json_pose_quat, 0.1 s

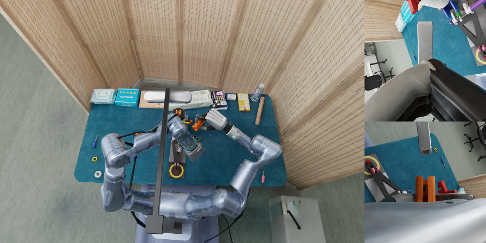R 382 -109 396, -11 78 -62, 44 59 67, 26, tips -10 102 118, -23 121 145, -29 85 92, -45 83 82, -60 78 70. L 255 -30 400, 40 63 -66, -32 -58 -75, 19, tips -3 95 110, 16 112 142, 19 65 66, 34 65 59, 50 71 53. Camera -83 -48 1322, 46 2 -89, 5 -100 0
{"right": {"position": [0.382, -0.109, 0.396], "rotation": [0.146, -0.181, -0.880, -0.413], "gripper": 0.026, "thumb": [-0.010, 0.102, 0.118], "index": [-0.023, 0.121, 0.145], "middle": [-0.029, 0.085, 0.092], "ring": [-0.045, 0.083, 0.082], "little": [-0.060, 0.078, 0.070]}, "left": {"position": [0.255, -0.030, 0.400], "rotation": [0.394, -0.879, 0.238, -0.123], "gripper": 0.019, "thumb": [-0.003, 0.095, 0.110], "index": [0.016, 0.112, 0.142], "middle": [0.019, 0.065, 0.066], "ring": [0.034, 0.065, 0.059], "little": [0.050, 0.071, 0.053]}}

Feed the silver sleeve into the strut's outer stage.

{"right": {"position": [0.376, -0.101, 0.400], "rotation": [0.144, -0.157, -0.884, -0.415], "gripper": 0.000}, "left": {"rotation": [0.393, -0.880, 0.238, -0.123], "gripper": 0.000, "thumb": [-0.003, 0.095, 0.111]}}
